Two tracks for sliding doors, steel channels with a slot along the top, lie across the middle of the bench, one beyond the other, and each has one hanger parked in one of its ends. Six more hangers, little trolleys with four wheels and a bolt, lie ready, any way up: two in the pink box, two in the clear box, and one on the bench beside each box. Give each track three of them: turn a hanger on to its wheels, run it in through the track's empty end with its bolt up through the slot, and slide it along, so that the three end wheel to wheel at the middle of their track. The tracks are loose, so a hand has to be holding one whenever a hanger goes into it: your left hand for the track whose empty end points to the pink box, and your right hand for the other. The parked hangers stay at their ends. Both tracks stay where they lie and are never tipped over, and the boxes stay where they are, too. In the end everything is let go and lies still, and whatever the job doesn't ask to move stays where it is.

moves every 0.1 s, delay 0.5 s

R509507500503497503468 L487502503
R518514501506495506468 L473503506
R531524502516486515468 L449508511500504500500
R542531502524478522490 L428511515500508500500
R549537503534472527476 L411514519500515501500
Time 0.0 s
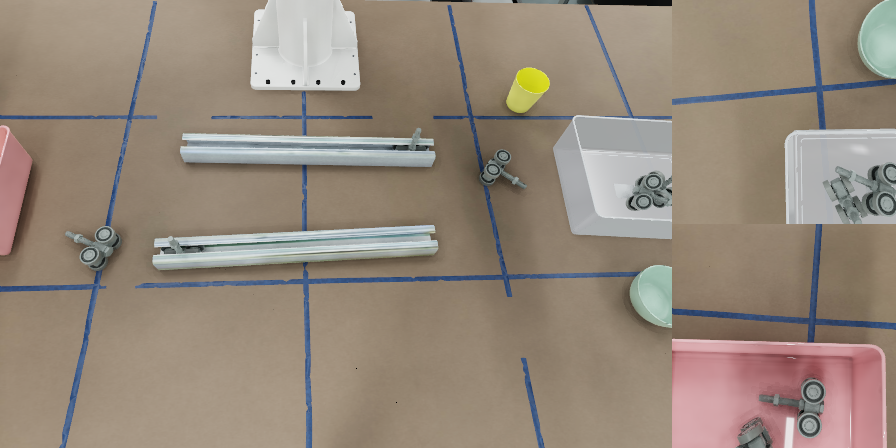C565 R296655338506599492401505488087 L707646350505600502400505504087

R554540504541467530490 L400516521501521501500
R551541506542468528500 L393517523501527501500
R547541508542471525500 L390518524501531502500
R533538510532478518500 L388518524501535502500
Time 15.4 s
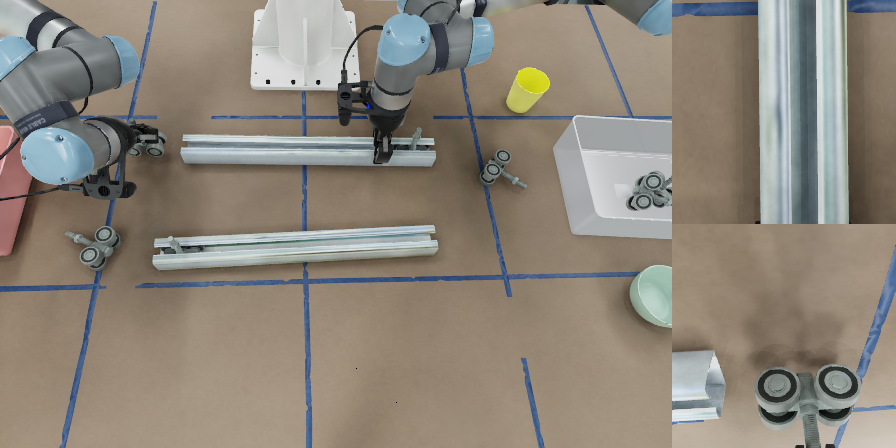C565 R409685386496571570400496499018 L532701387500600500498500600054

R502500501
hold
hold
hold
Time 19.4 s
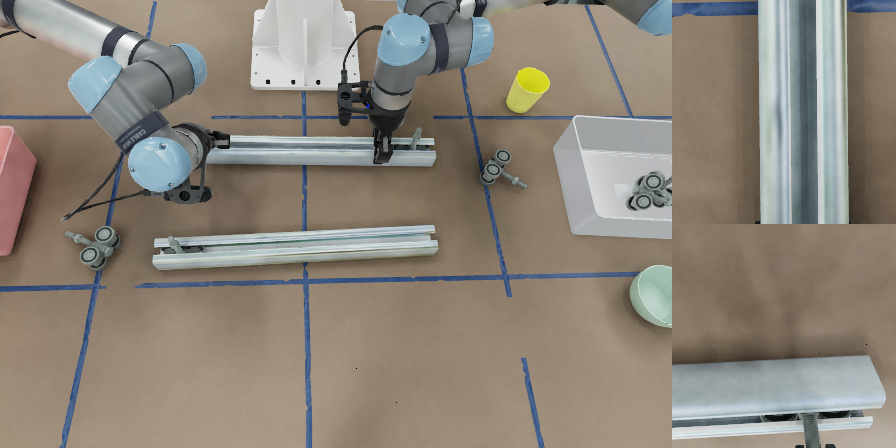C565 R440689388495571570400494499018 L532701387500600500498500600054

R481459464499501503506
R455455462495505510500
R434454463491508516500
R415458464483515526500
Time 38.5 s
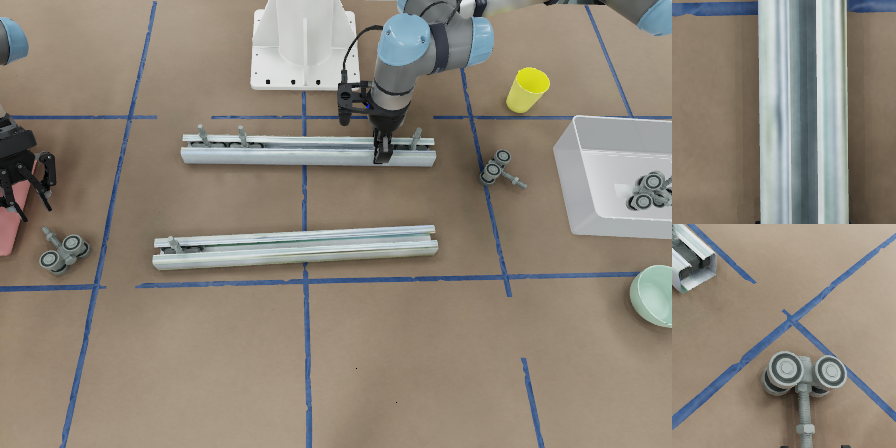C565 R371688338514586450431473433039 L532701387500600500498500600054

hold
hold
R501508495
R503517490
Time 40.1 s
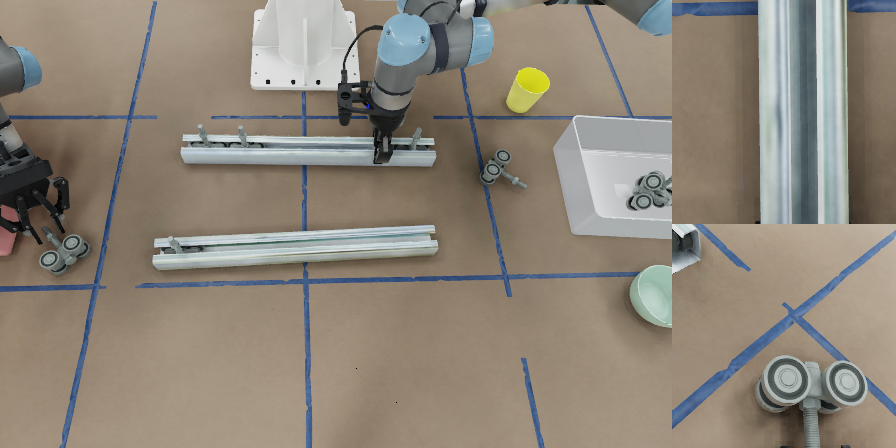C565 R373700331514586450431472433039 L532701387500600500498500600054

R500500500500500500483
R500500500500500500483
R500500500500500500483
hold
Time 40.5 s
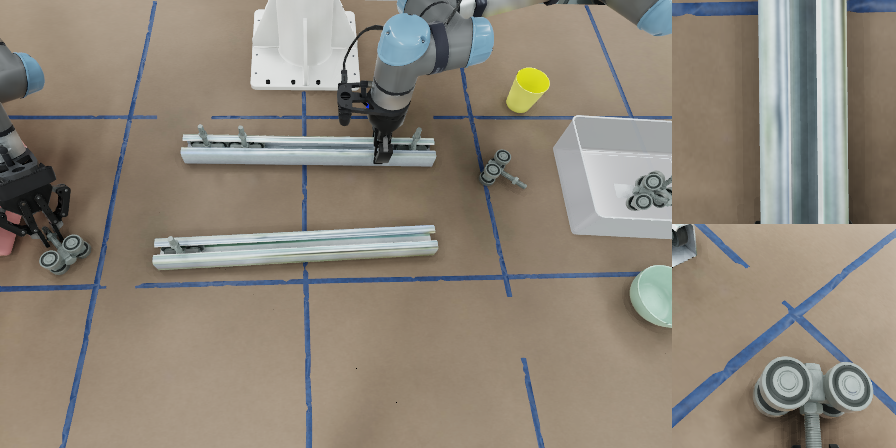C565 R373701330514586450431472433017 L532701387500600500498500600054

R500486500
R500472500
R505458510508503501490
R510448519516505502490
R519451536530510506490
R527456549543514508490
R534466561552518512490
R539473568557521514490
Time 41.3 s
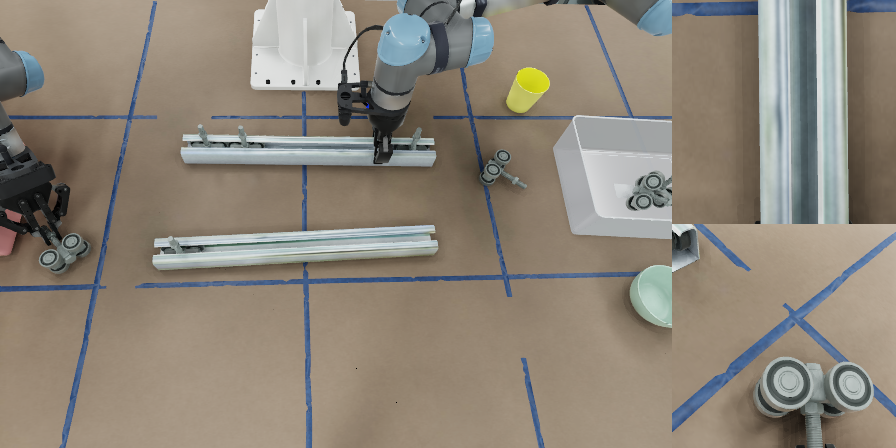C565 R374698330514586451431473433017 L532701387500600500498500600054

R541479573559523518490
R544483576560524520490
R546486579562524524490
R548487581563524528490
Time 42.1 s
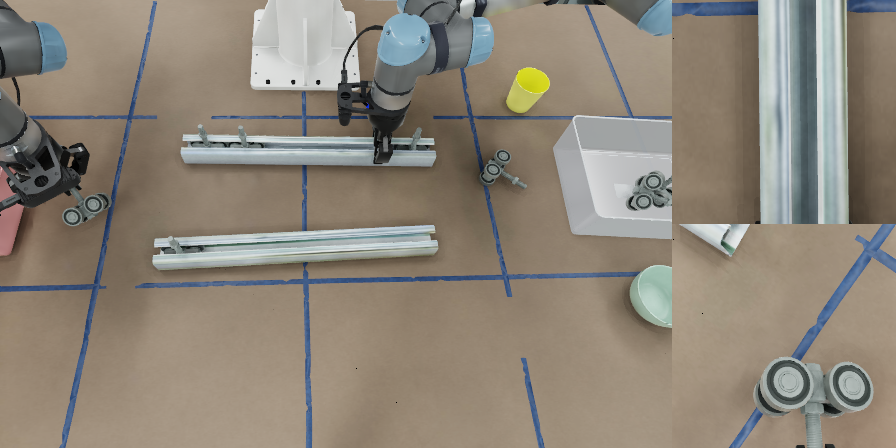C565 R387685355491597521417504444017 L532701387500600500498500600054

R555504560535511521490
R548512542522507513490
R533512525512504507490
R520510514506502504490
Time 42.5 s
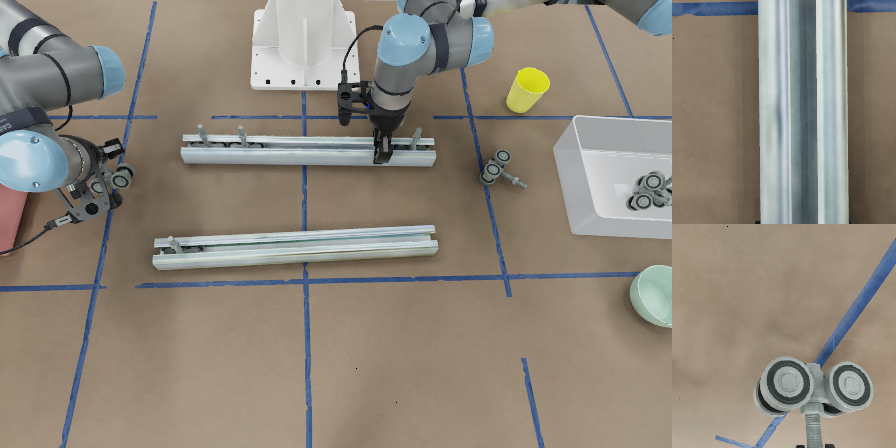C565 R396685372477573565408506461017 L532701387500600500498500600054

R511506507502501502490
R506503503
R503502501
R502501501
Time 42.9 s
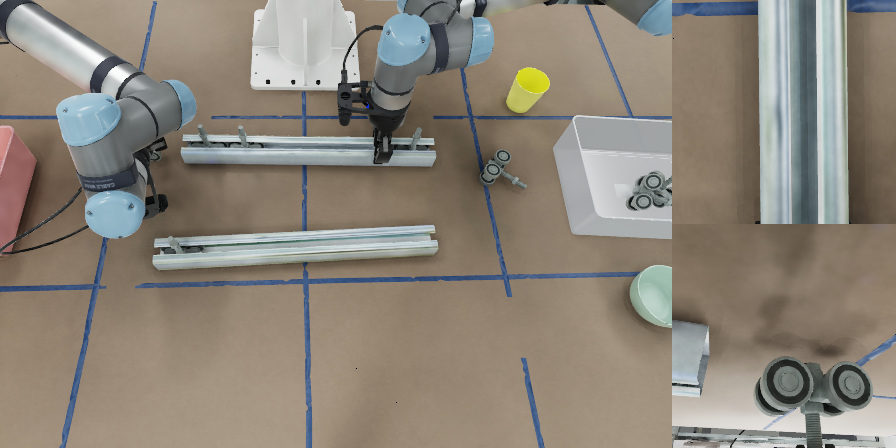C565 R409686386474547584404500470017 L532701387500600500498500600054

hold
hold
hold
hold
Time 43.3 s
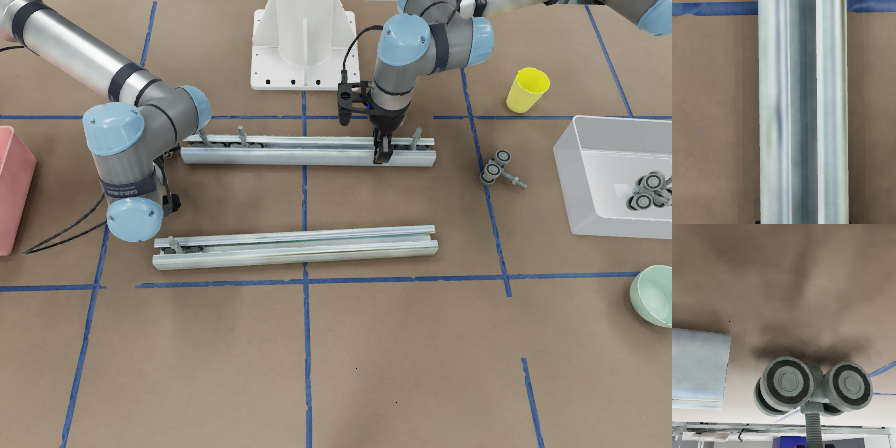C565 R411687388474545585404499471017 L532701387500600500498500600054

R506502500500499501490
R512505500
R519505501
R523505501
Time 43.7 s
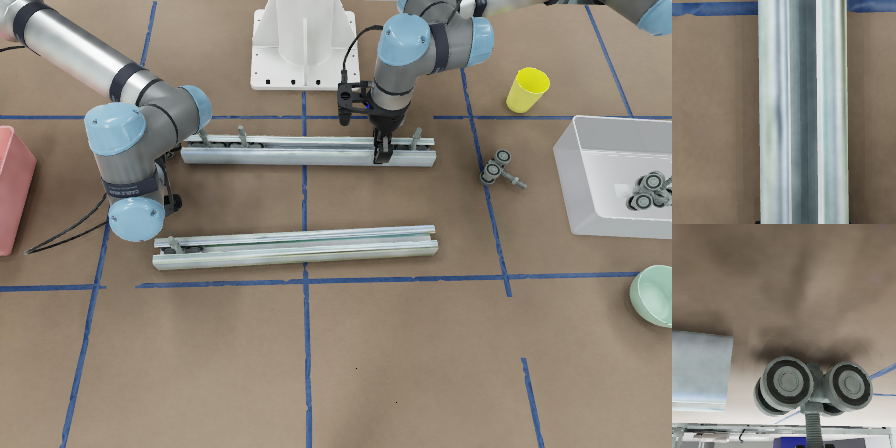C565 R412688388474545585404499471017 L532701387500600500498500600054

R527503501
R529502501
R534501501
R539501501
R545500501
R500500500
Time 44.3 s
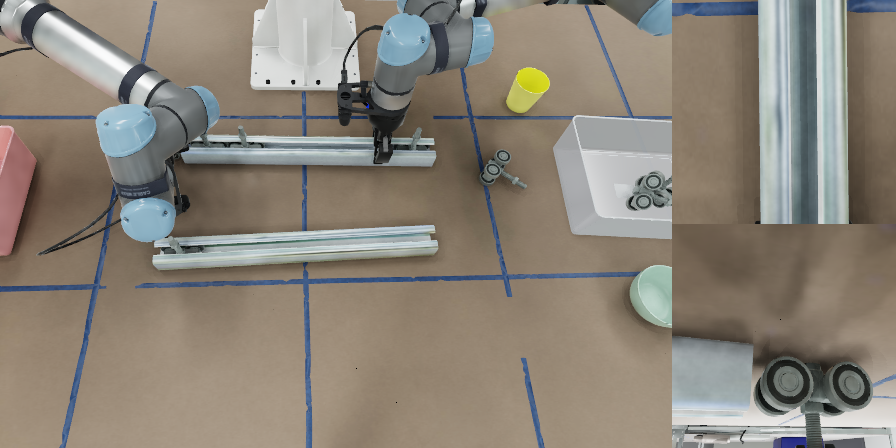C565 R416689388473545585404498471017 L532701387500600500498500600054

R500500500
R488500500
R487500499
R489500499
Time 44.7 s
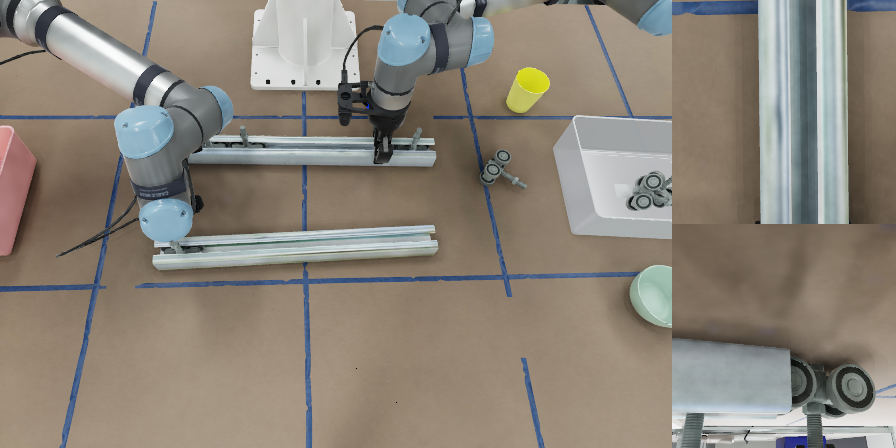C565 R421689388472545585405497470017 L532701387500600500498500600054

R493500498
R495500498
R497500498
R497500498
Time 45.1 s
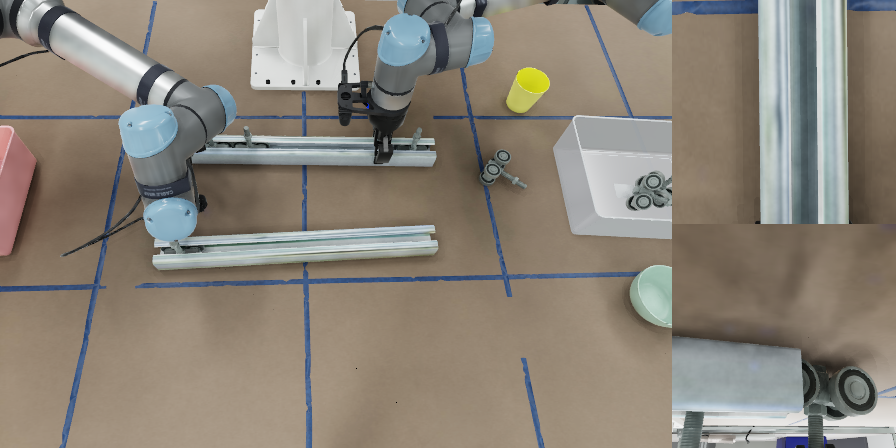C565 R422689388472545585405498470017 L532701387500600500498500600054

R498500498
R498499499
hold
hold
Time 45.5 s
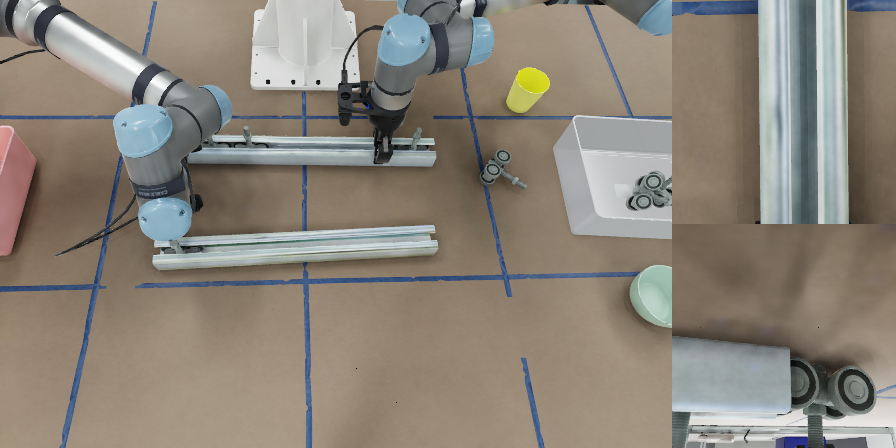C565 R421689388473545585405498470017 L532701387500600500498500600054

hold
hold
hold
hold
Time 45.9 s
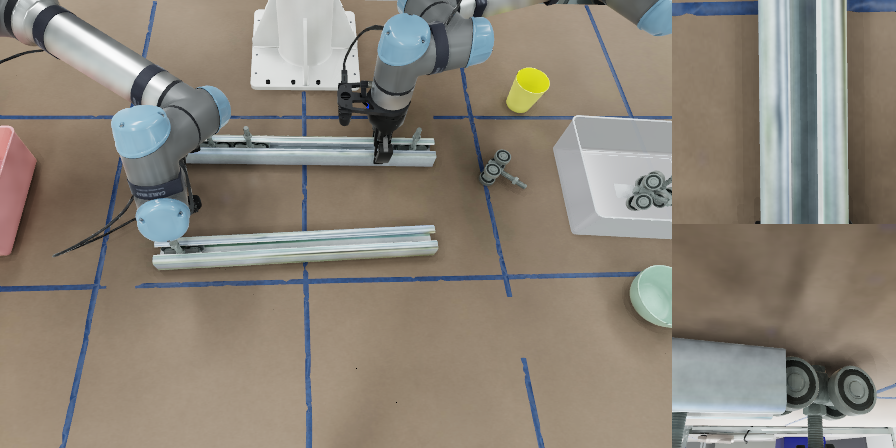C565 R420689388473545585404498470017 L532701387500600500498500600054

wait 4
R500501499500498499490
R499502499501497498490
R499502498501496497490
R499502498501495496490
R499502499501496496490
R499501500501497497490
R500501500
hold
hold
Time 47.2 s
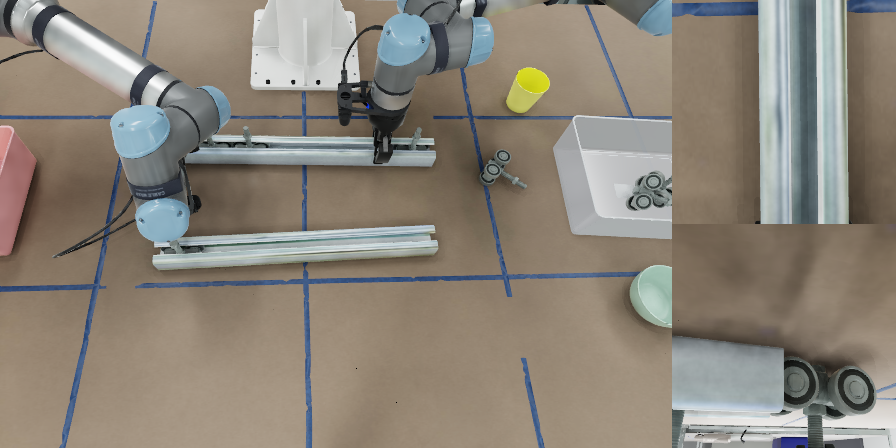C565 R419689387472545585405500468017 L532701387500600500498500600054

hold
hold
hold
hold
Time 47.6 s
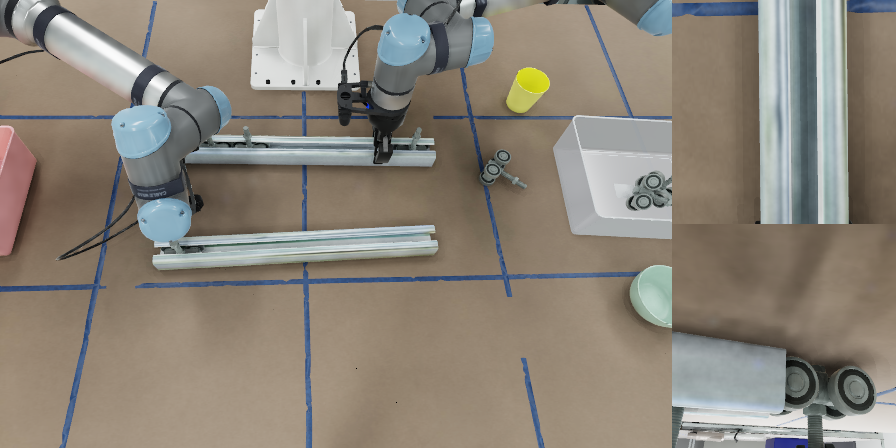C565 R419689387471545584406502466017 L532701387500600500498500600054

hold
R504500500
R508500500
R508500500
R510500500
R512500500
R511500501
R512500501
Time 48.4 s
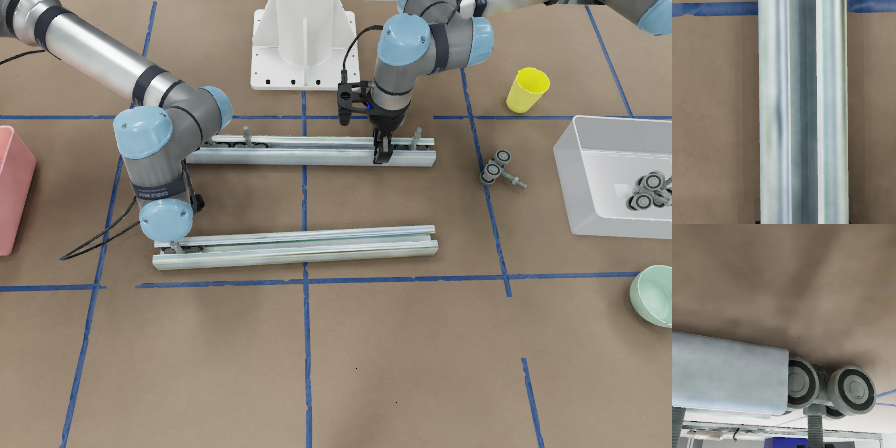C565 R420689387470545584406502466017 L532701387500600500498500600054

R513500501
R511500500
R512500500
R513500500
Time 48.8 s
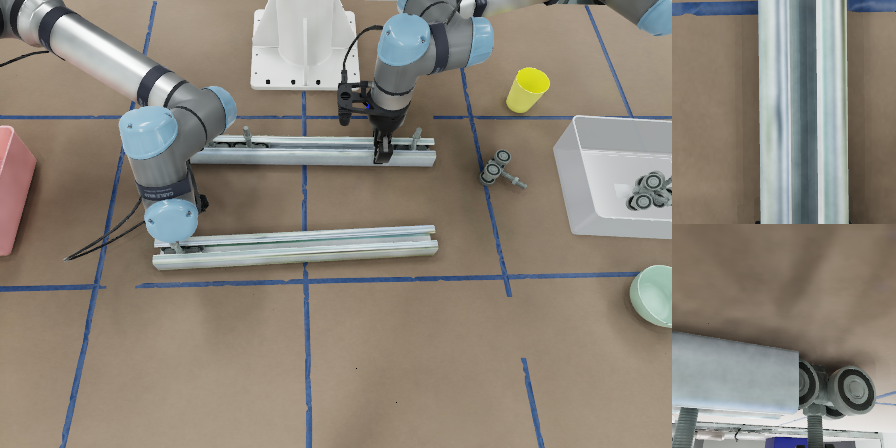C565 R422689387470545584406502466017 L532701387500600500498500600054

R511500500
R512500500
R513500500
R511501500
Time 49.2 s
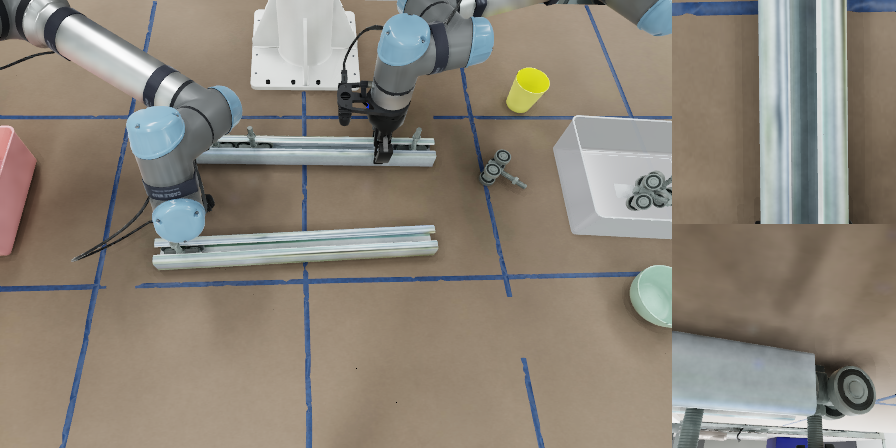C565 R424689387470545584406502466017 L532701387500600500498500600054

R512501500
R513501501
R511501501
R513500501
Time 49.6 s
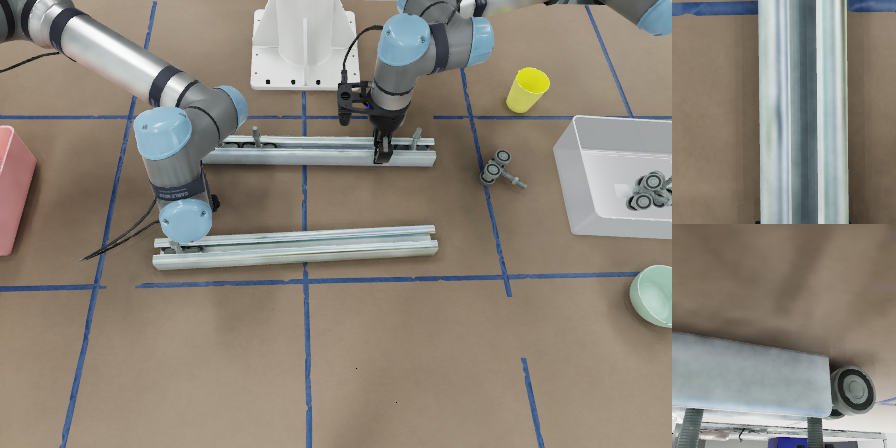C565 R427689387470545584406502466017 L532701387500600500498500600054

R514500501
R511500501
R512500500
R513501500
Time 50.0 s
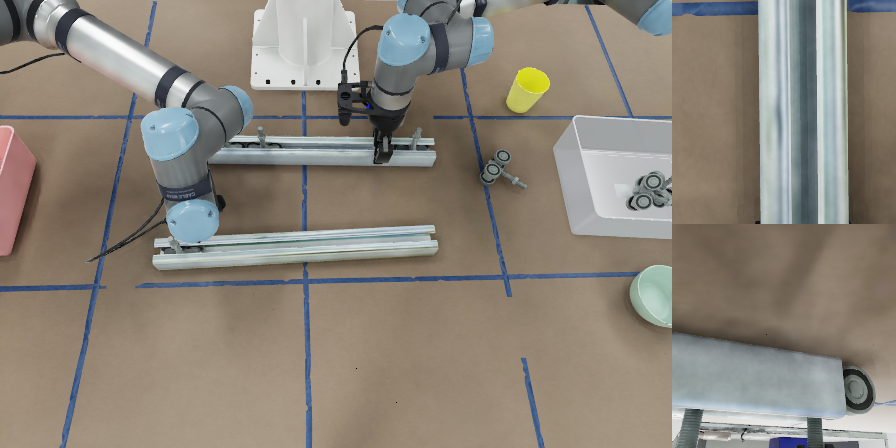C565 R430689387470545584406502466017 L532701387500600500498500600054

R511501500
R513501500
R514501501
R512501501
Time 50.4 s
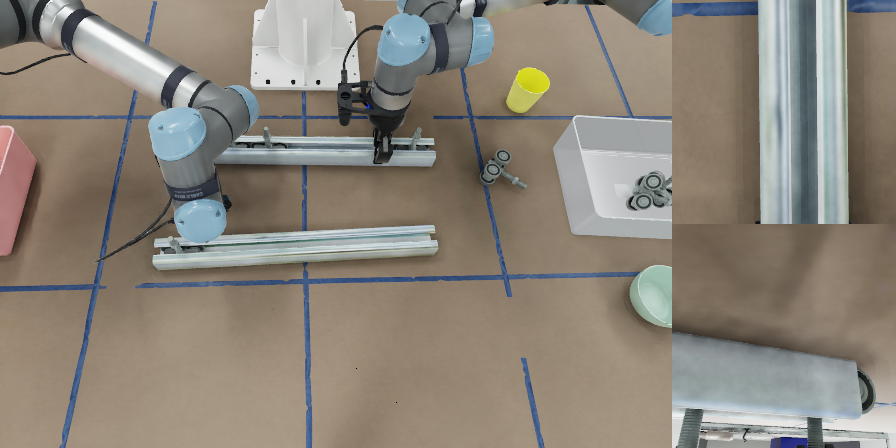C565 R433689388470545584406502466017 L532701387500600500498500600054

R513501501
R500500500
R500500500
hold
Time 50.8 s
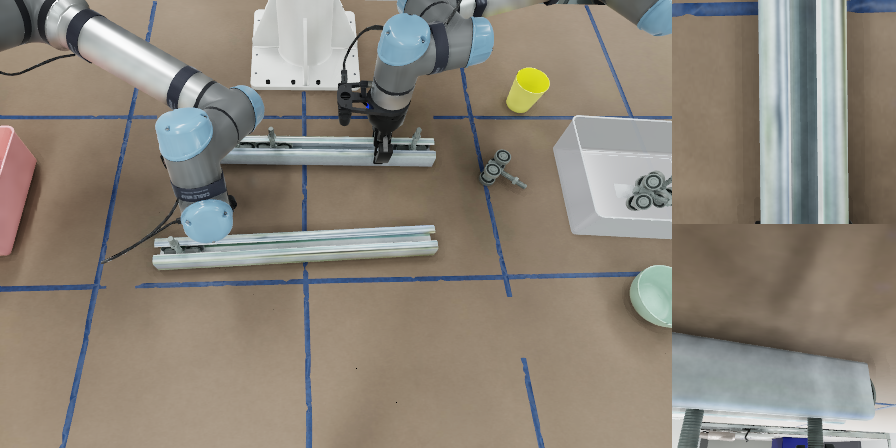C565 R436689387470545584406502466017 L532701387500600500498500600054

hold
R498500500500500500514
R498500500500500500510
R499500500500500500510
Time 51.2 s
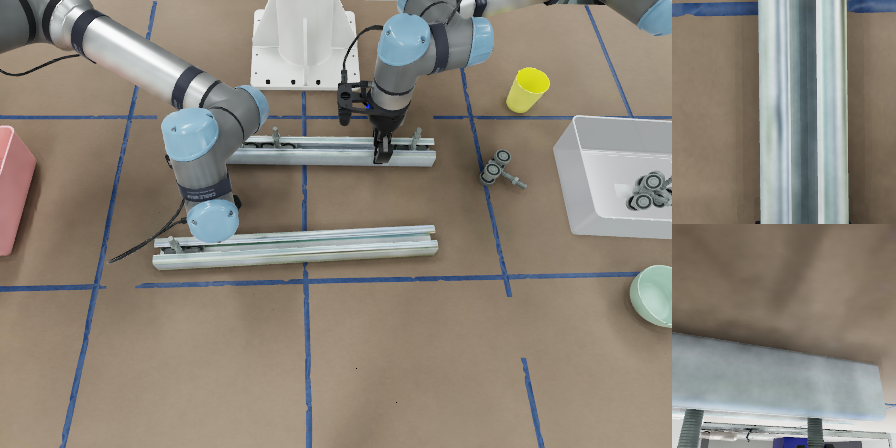C565 R437689388470545584406502466017 L532701387500600500498500600054

R499501500500500500510
R499501499488500496509
R500501498477500492500
R501501497462500486500
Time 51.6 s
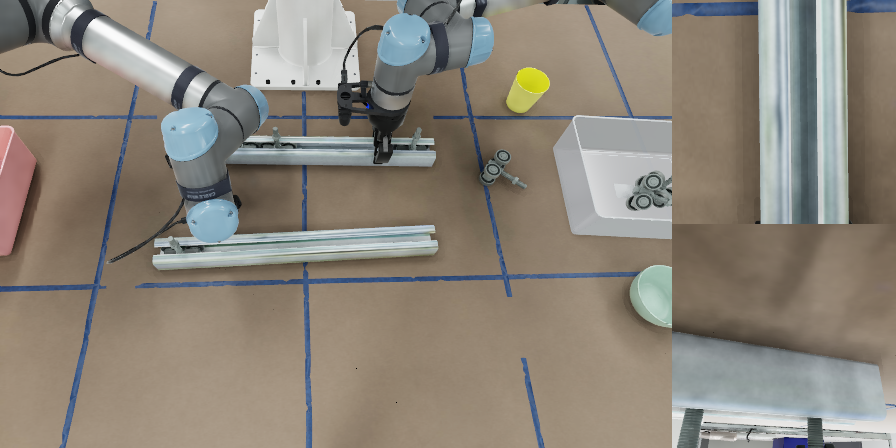C565 R437689388470545584406502466017 L532701387500600500498500600054

R502500496450501482500
R504499497450501481500
R506497498453501482500
R506495499466502486473
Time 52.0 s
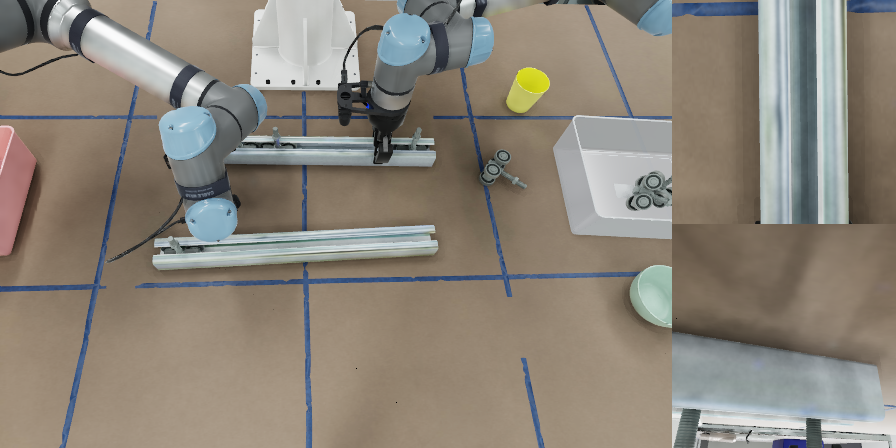C565 R436689388471549582406502465026 L532701387500600500498500600054

R506495500478502490473
R505496500488501494473
R503497501494501497490
R515498501497500499481
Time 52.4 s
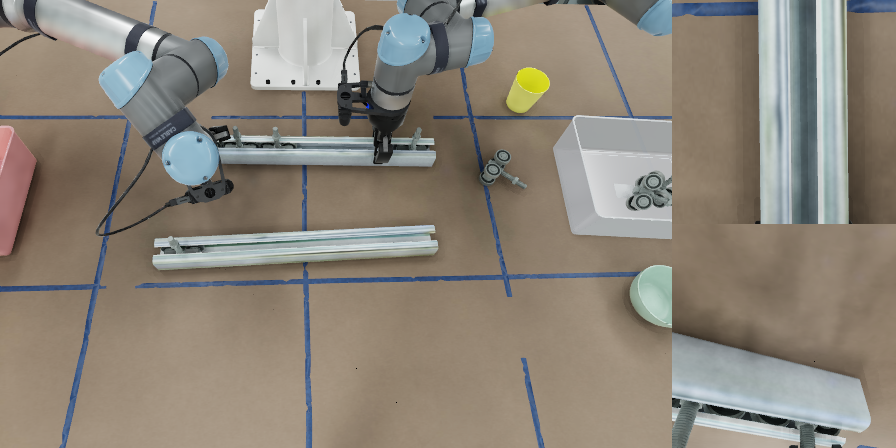C565 R436691386478580556407500464026 L532701387500600500498500600054

R527498501499500500483
R540498501500500500483
R551499501500500500483
R557499501
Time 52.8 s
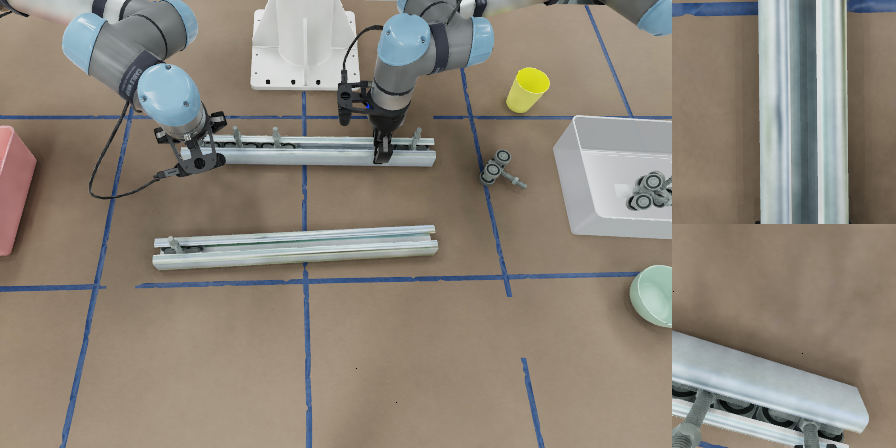C565 R437690386486590541406501465017 L532701387500600500498500600054

R560500501
R561500502
R562500502
R559500502
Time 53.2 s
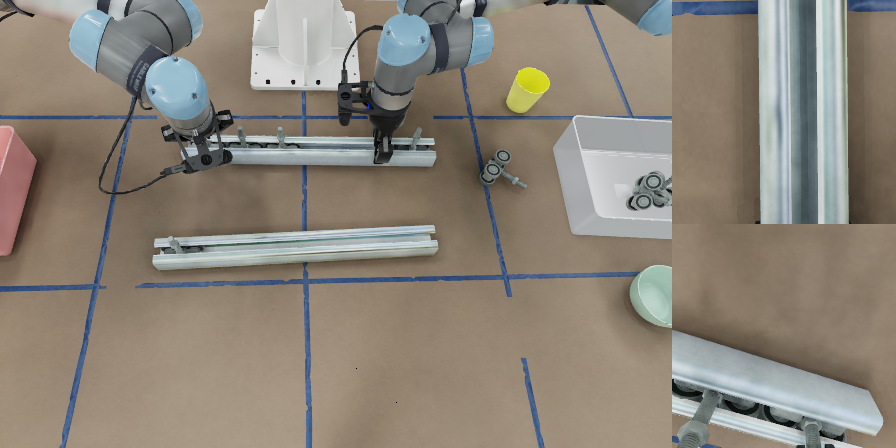C565 R441689386486591540406501465017 L532701387500600500498500600054

R556500502
R548499501
R541499501
R531499501
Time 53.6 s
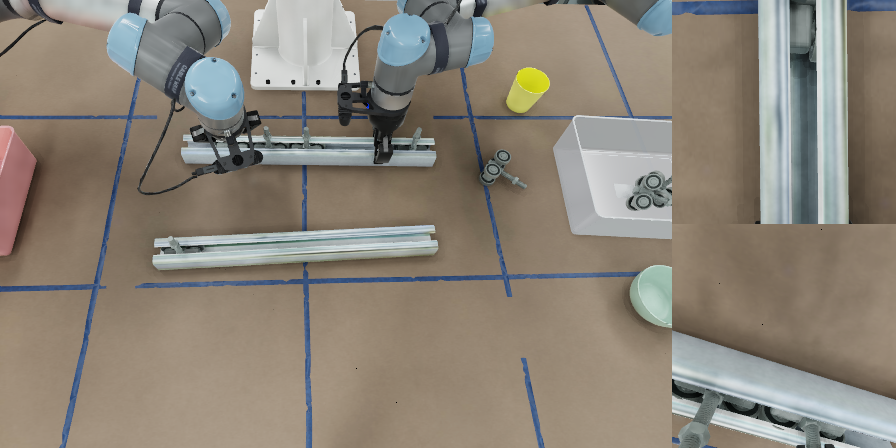C565 R457689386486591540406501465017 L532701387500600500498500600054

R524499501
R516500501
R511500501
R507500501
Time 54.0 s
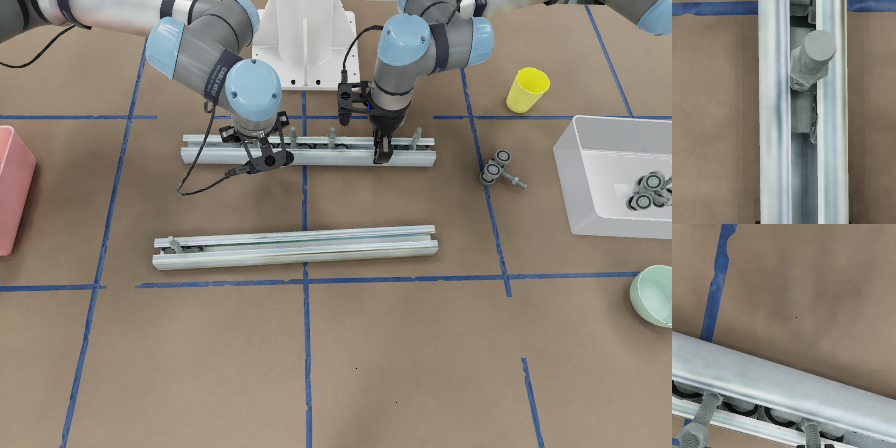C565 R469689386486591540406501465017 L532701387500600500498500600054

R504500501
R503499501
R502499500
R502499500
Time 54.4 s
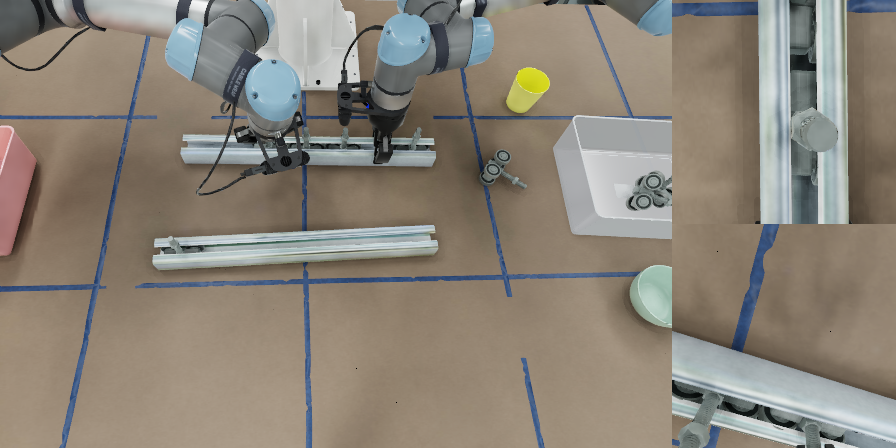C565 R474689387486591540406501465017 L532701387500600500498500600054

R501500500
hold
hold
hold
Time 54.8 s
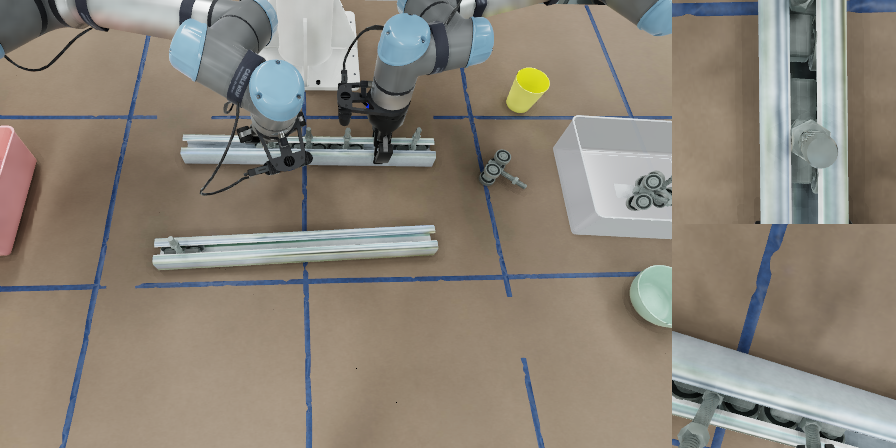C565 R475689387486591540406501465017 L532701387500600500498500600054

hold
R499500500500500500523 L500499500500501500530
R499500500500500500523 L500498500500501500530
R501487494500500500523 L500485500500500500530
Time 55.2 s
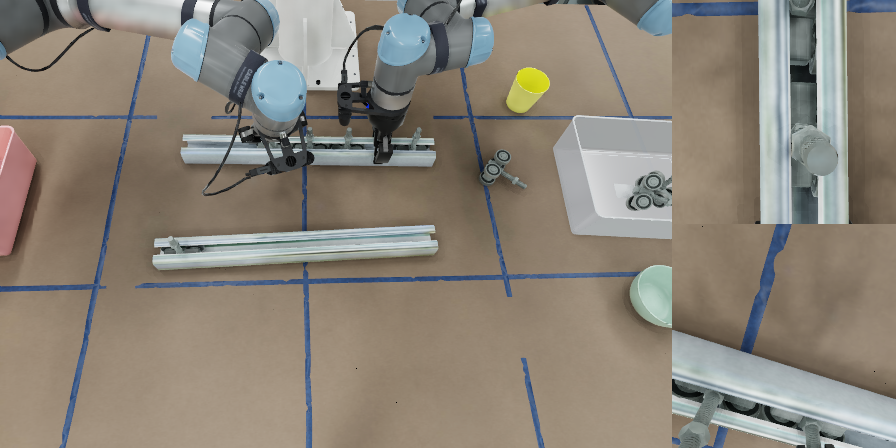C565 R475689387486591540406501465017 L532701387500600500498500600054

R503475489500500500523 L500471500500500500530
R500458475499496498540 L501449500500499500528
R498444462498492495540 L504432499500499499512
R488442446495479489540 L519422495502492498472
R479444434493466483540 L533418490504484496473
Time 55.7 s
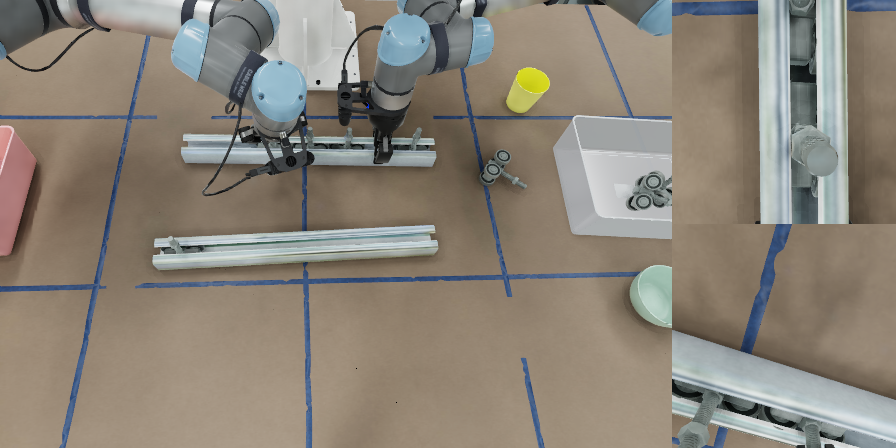C565 R475689387486591540406501465017 L532701387500600500499500600055

R471456421490454479537 L558428483506473493473
R465468413488445477523 L577439478508464490490
R460482407486440478509 L595458473509457487483
R458491403484436479500 L605474470509453485500
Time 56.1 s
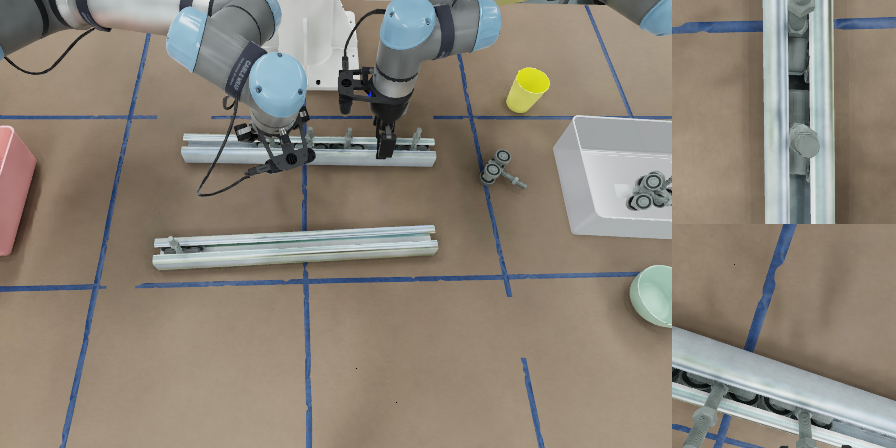C565 R475679381486591539408503461046 L532688387500600500498500600083

R458503403483435482500 L611491469509451484500
R458512404482435484500 L613504468508450482500
R462527416484445488500 L604522472506455483500
R467540428486454492500 L595536475505461484500
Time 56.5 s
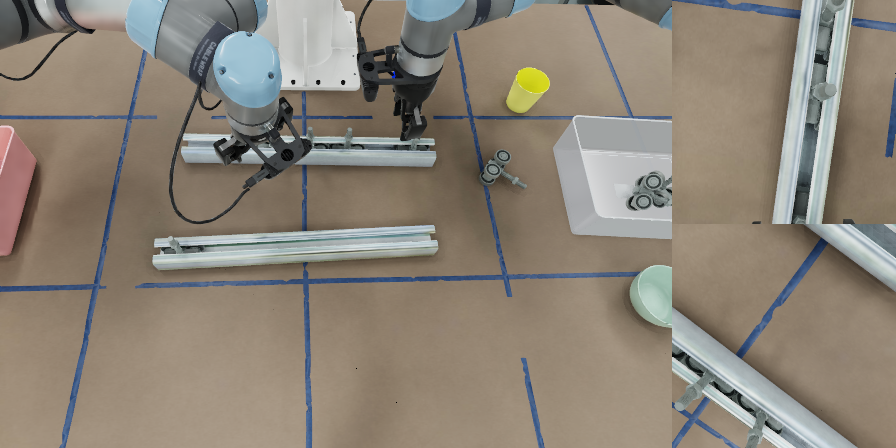C565 R469669362491596527432513428081 L546672382505600506476495597056

R476544449490469495500 L573543484503472488500
R483546466494481497500 L553545492502482492500
R489535480496489499500 L534534497501490495500
R493524489498495500500 L520524500501495498500
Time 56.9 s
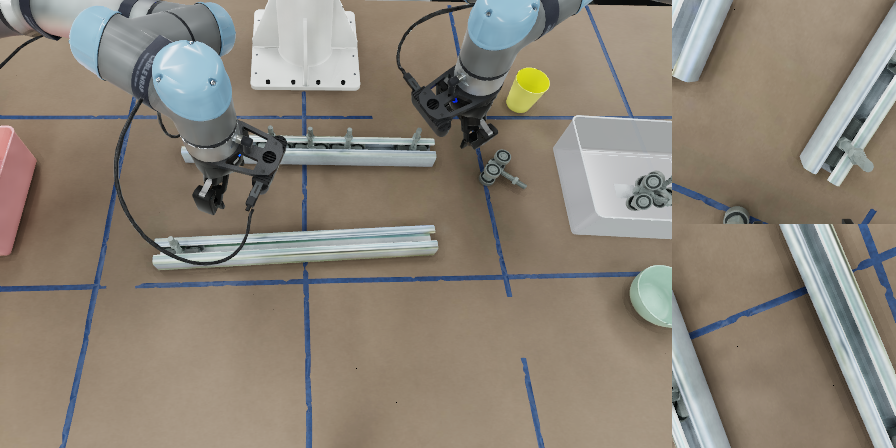C565 R459671339497600509480508402083 L572670374514597517439495579056

R496514495 L512514500501497499500
R498508499 L507508501
R499505500 L504504501
R499503500 L503503500
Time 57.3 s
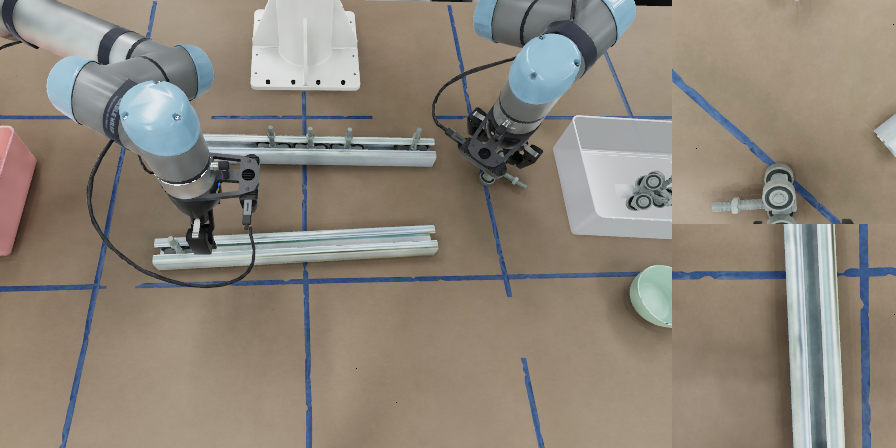C565 R454681328500600501506501400083 L588679371519595523423499564056

R499502500 L503502500
L502501500
hold
hold
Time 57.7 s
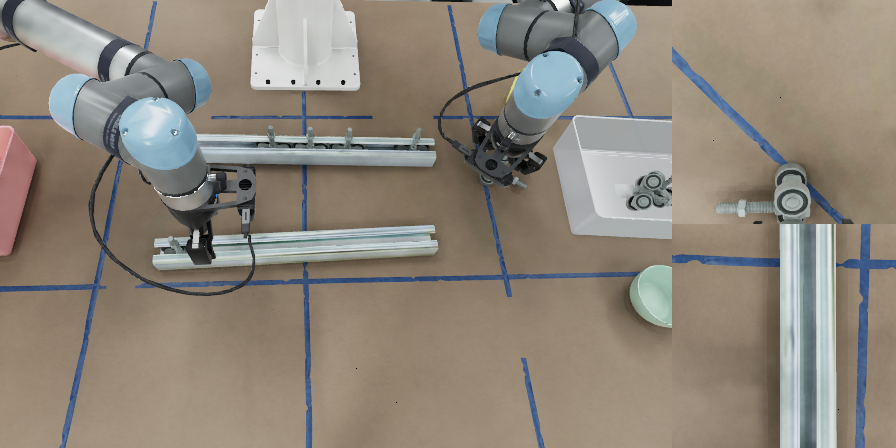C565 R453684327500600500508500400083 L590682371519595524422499563056

hold
hold
R501514500 L501509502
R501528499 L504518504
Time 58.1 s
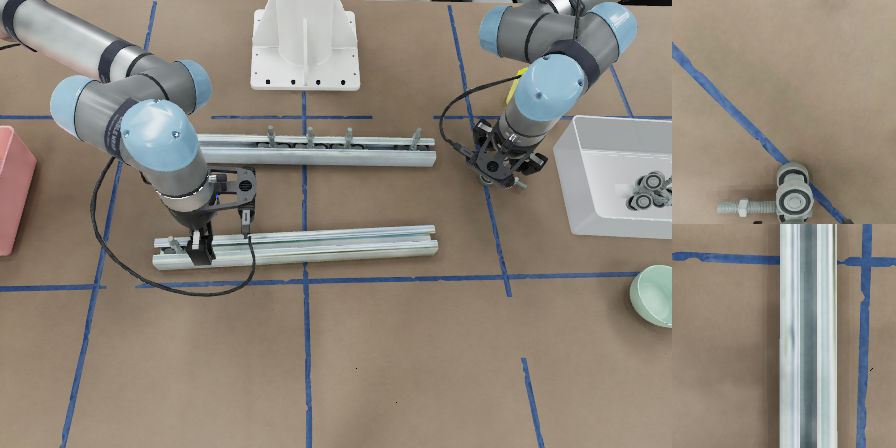C565 R453684327500600500508500400083 L591683371519595525421499562056

R502540499 L505527506
R501548499 L507533509
R501546499 L506533509
R501542499 L506531508
R502530500 L505528508
R502519500 L505526507
R502510500500500499460 L503519506500501500485
